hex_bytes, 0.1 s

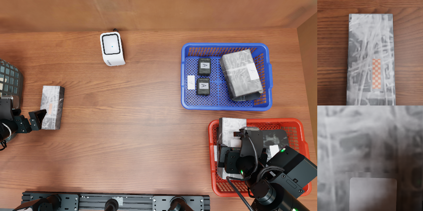R 220 536 -68, 2 94 35, 100 0 -5, 77. L -506 578 54, 2 83 56, 100 0 -2, 97. Camera 699, -4 99 13, 100 4 0

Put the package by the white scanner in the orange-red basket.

7718898727F97EC81DA0B80080080080080080000A
